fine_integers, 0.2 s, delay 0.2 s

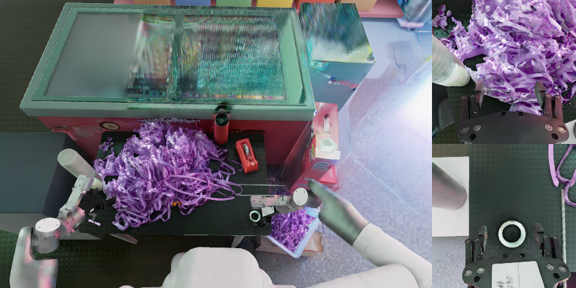R 304 -164 60, -2 57 -82, 100 3 -1, 65. L 344 414 173, 69 -24 -68, -33 -94 -1, 70. Camera 52 11 1128, 47 -1 -88, 1 -100 1
30390,-16401,6021,-18394,-18921,-5728,6517,34440,41423,17260,27301,-4651,11876,6980

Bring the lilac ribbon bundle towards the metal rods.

30518,-15940,6620,-18522,-19472,-5311,6652,31327,44576,13528,27454,-4626,11587,6980
